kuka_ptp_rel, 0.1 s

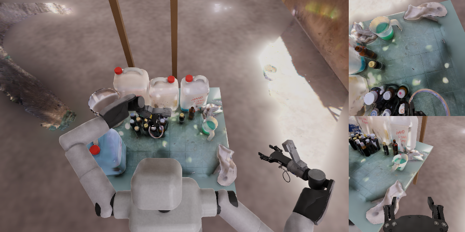R joints -74 48 83 -97 47 19 73, 264 -522 300, 70 42 -58, 51 -86 -2, 70. L joints -104 36 109 -87 -42 28 -60, 466 58 239, 3 -37 -93, -98 18 -10, 4. Camera -81 -38 1298, 49 0 -87, -1 -100 -1

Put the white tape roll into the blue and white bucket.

L: PTP_REL {A1 -1.37, A2 -0.06, A3 0.49, A4 0.85, A5 0.77, A6 0.59, A7 -1.07}
L: GRIP(0.0)
